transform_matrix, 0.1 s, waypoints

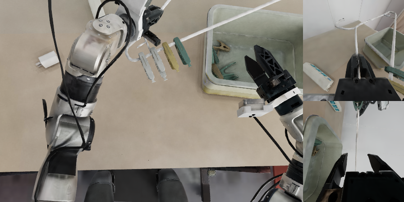R 385 -202 220, 84 53 -5, -2 13 99, 52. L 475 0 212, 68 -55 -48, -59 -80 7, 6. Camera 151 12 701, 24 -2 -97, 7 -100 4
right matrix: -0.534 -0.024 0.845 0.385 0.836 0.135 0.532 -0.202 -0.126 0.991 -0.052 0.220; gripper: 0.052
left matrix: 0.425 -0.593 0.684 0.475 -0.233 -0.802 -0.551 0.000 0.875 0.075 -0.479 0.212; gripper: 0.006

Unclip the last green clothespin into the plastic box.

right matrix: -0.533 -0.047 0.845 0.325 0.836 0.126 0.534 -0.091 -0.132 0.991 -0.028 0.204; gripper: 0.064
left matrix: 0.427 -0.596 0.680 0.475 -0.229 -0.799 -0.556 0.000 0.875 0.082 -0.477 0.212; gripper: 0.000
